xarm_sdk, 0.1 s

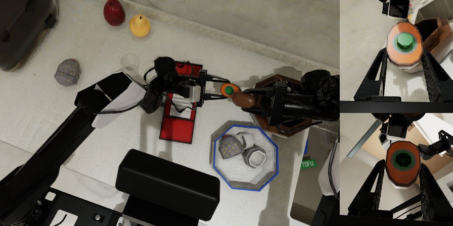R 409 -127 202, -15 97 -19, -72 -24 -65, 40. L 456 -74 132, 17 -98 12, -78 -21 -58, 40. Camera 156 0 781, 27 8 -96, 32 -95 1
right.set_servo_cartesian([408.8, -126.6, 202.1, -106.0, 47.1, -3.1])
right.set_gripper_position(337)
left.set_servo_cartesian([455.7, -74.3, 132.4, -78.1, -53.3, -179.6])
left.set_gripper_position(337)

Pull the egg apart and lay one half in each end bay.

right.set_servo_cartesian([401.2, -131.8, 203.2, -114.3, 40.6, -9.0])
right.set_gripper_position(308)
left.set_servo_cartesian([473.1, -75.5, 123.7, -81.1, -61.4, -173.1])
left.set_gripper_position(305)
